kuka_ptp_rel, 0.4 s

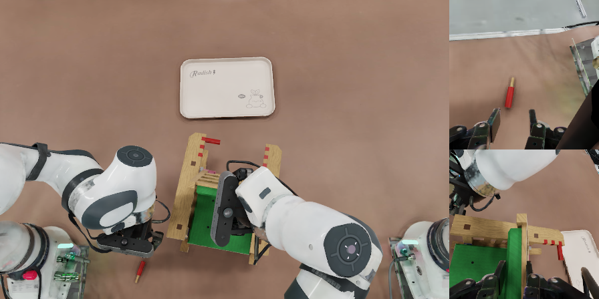R joints 12 -44 76 -145 43 159 -27, 96 23 293, 41 47 -78, 91 -16 38, 26. L joints -80 -7 5 -164 -32 135 140, -5 264 78, -45 19 -87, 18 98 12, 36. Camera -82 7 1034, 35 2 -94, -1 -100 -2

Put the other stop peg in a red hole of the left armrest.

R: GRIP(0.3)
L: PTP_REL {A1 -2.81, A2 0.75, A3 -1.29, A4 -0.93, A5 -4.19, A6 4.19, A7 4.20}
L: GRIP(36.4)
